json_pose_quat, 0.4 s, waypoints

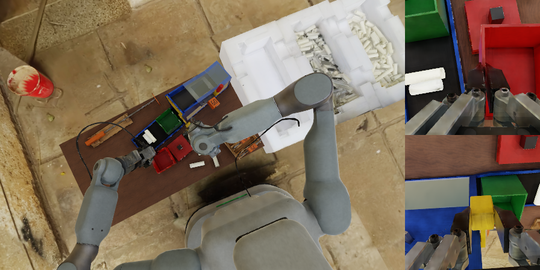R 422 50 358, 32 10 -94, -31 95 -1, 24. L 382 230 280, 6 -52 -85, -99 -15 2, 3. Camera 275 58 1493, 8 -4 -100, -38 -92 0
{"right": {"position": [0.422, 0.050, 0.358], "rotation": [0.170, -0.155, 0.973, 0.023], "gripper": 0.024}, "left": {"position": [0.382, 0.230, 0.280], "rotation": [0.184, 0.730, -0.627, 0.201], "gripper": 0.003}}

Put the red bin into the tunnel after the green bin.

{"right": {"gripper": 0.000}, "left": {"position": [0.498, 0.232, 0.275], "rotation": [0.156, 0.772, -0.580, 0.210], "gripper": 0.000}}
